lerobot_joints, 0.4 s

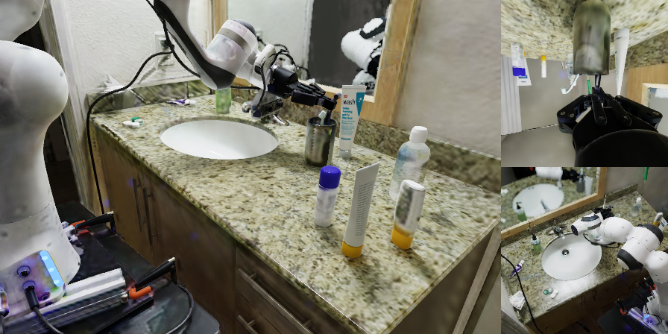R joints 29 34 -27 -105 -70 114 130, 667 -168 155, 18 -95 -25, 98 18 0, 12. Camera -89 -585 377, 67 60 -43, 68 -74 2
{"j1.pos": 29.2, "j2.pos": 33.8, "j3.pos": -27.4, "j4.pos": -104.9, "j5.pos": -70.4, "j6.pos": 114.2, "j7.pos": 130.4, "grip.pos": 13}

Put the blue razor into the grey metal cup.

{"j1.pos": 28.9, "j2.pos": 34.7, "j3.pos": -26.6, "j4.pos": -105.4, "j5.pos": -69.9, "j6.pos": 115.6, "j7.pos": 131.4, "grip.pos": 43}
